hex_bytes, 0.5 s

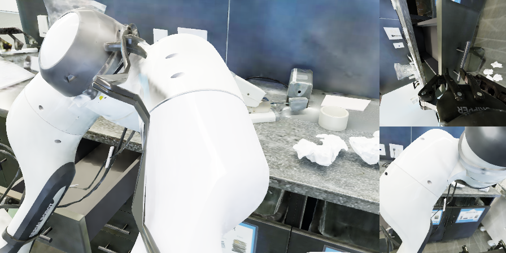R -421 633 648, 10 56 82, -22 82 -53, 41. Camera 571, 0 49 87, 100 0 0

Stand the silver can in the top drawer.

A1D2ED7EA7CE86687F8A5
